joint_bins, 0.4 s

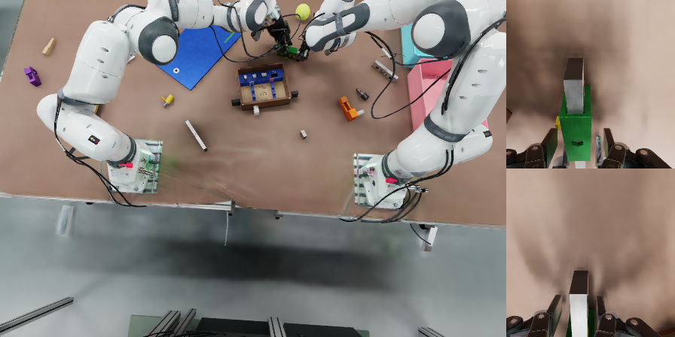R joints 19 34 13 -117 8 160 124, 526 -164 16, 6 26 -96, -98 21 0, 38. L joints -30 61 -20 -68 -20 142 -103, 540 -111 42, -10 -50 -86, 98 -20 0, 52. Camera -246 9 1035, 22 1 -98, 6 -100 0

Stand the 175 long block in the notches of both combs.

128 128 128 128 128 128 128 113 128 128 127 128 129 128 128 157
